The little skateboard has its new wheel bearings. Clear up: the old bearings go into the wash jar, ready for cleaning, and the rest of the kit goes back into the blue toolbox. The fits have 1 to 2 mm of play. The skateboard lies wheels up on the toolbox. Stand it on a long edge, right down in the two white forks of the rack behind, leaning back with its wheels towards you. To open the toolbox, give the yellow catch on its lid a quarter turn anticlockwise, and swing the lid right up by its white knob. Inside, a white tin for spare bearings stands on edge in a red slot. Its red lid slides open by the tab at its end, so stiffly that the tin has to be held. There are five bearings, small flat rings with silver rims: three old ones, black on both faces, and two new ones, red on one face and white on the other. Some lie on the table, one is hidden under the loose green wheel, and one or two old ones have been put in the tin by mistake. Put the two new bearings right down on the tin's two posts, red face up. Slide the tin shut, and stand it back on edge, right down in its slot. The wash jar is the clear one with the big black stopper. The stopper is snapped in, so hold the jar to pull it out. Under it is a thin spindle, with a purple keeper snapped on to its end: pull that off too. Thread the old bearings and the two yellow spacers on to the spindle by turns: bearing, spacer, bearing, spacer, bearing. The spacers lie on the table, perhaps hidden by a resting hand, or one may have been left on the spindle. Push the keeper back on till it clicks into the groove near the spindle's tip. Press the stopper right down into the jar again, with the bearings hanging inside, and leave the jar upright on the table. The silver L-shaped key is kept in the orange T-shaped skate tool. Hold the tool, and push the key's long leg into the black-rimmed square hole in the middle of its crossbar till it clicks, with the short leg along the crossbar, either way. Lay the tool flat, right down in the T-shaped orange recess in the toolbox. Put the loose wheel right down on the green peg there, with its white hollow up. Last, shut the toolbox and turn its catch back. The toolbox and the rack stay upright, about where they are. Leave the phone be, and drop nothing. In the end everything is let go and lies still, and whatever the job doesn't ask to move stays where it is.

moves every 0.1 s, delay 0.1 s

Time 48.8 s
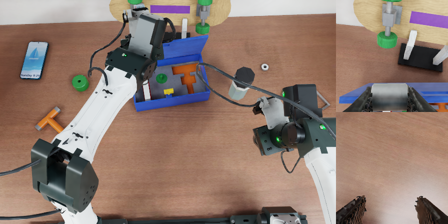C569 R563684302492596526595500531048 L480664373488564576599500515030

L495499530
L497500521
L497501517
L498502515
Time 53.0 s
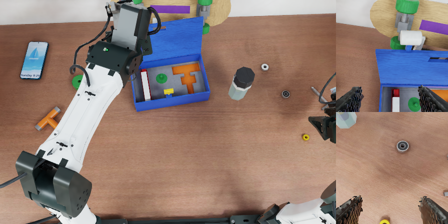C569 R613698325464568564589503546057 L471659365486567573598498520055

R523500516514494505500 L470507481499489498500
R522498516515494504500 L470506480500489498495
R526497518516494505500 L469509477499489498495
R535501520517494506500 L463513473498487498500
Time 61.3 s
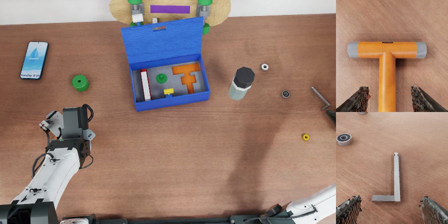C569 R635718338454543577584495553057 L422714313458583536565499576042

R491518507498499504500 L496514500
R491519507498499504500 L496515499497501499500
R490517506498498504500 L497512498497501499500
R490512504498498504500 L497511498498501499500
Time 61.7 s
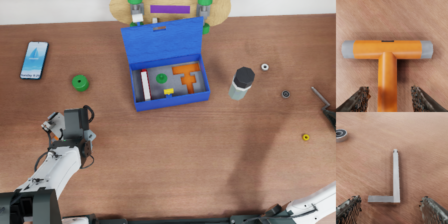C569 R635720340454543578585495553057 L421717314458583536565500576042

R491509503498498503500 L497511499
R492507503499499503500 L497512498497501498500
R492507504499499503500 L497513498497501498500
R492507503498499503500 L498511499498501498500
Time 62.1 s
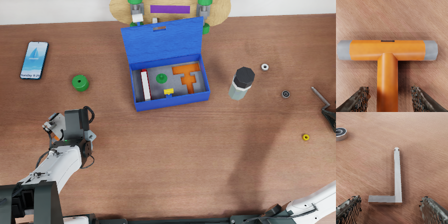C569 R634722340454543577585496553057 L420720314457583536565500576042

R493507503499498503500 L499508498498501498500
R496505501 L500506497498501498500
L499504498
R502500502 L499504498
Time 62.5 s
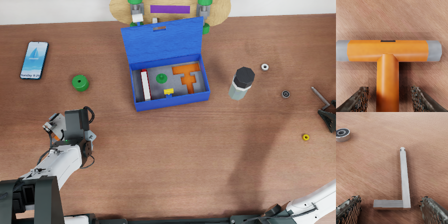C569 R632723340451542576584500554057 L420721314457583536565500576042

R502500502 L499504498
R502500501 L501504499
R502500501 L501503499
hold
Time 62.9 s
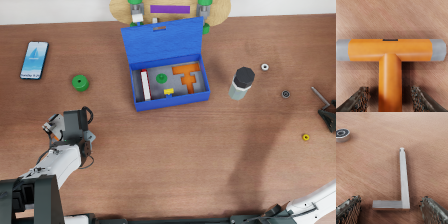C569 R632723341451542576584500554057 L420722314459584535565500576042

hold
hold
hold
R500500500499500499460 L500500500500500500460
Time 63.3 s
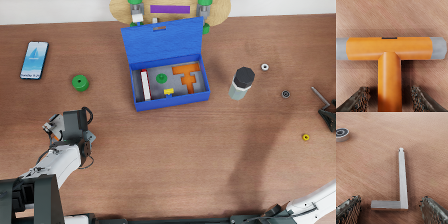C569 R632723341451542576584499554057 L420722314459584535565500576042

R500500500499500499460 L500500500500500500460
R500500500499501499464 L500500500500500500481
R500500500499501499468 L500500500500500500481
R500500499499501500468 L500500500500500500481
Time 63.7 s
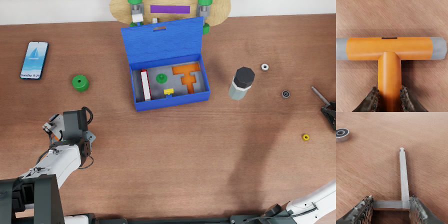C569 R632723341451542576584498555033 L420722314459584535565500576020

R499501498499501500468
R499500498
R499501498
R499500497
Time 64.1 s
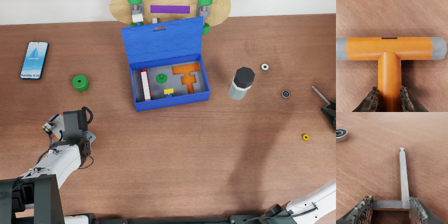C569 R633723341452542577584498554033 L420722314459584535565500576020

R499500498
R499500498
hold
hold
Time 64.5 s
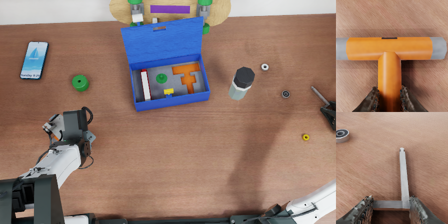C569 R632723341451542577584499554033 L420722314459584535565500576020

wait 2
R506495503501500498490 L499494508502500500490
R511491507502500496490 L498488515505500501490
R506473505502499496490 L501475514505503501490
R501455503503498496490 L503463513504506501490
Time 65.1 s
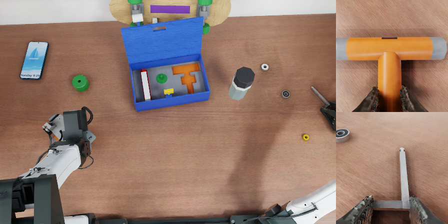C569 R632723340452544576584500554033 L420722314459584535566501575020

R487455499504496496490 L507463512505511501490
R476457499508494495490 L510468515508514501490
R464467496508492498490 L512479511506516501490
R458476495507491501490 L514487504503518501490
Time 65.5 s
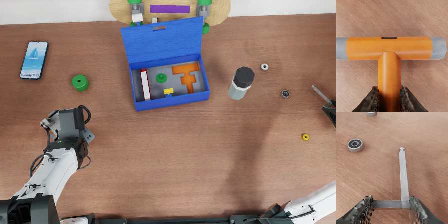C569 R626714337451548573582498557033 L422714315464583542574498568020

R458477495507490501490 L515492499501519501490
R458475495508490501490 L516493498501519501490
R472476500509493500490 L513493501502514501490
R472477500509493500490 L513493501502515501490
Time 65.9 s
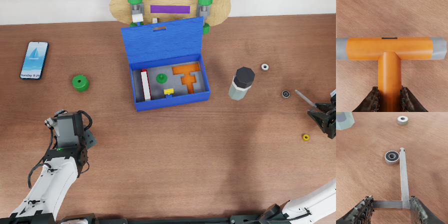C569 R612712334444548567577499564033 L426714313471584546584499555020

R467477498508492501490 L514493501502516501490
R459476496507490502490 L515492499502518500490
R471478500508492501490 L512492501503514500490
R471479499508492501490 L513493500502514500490
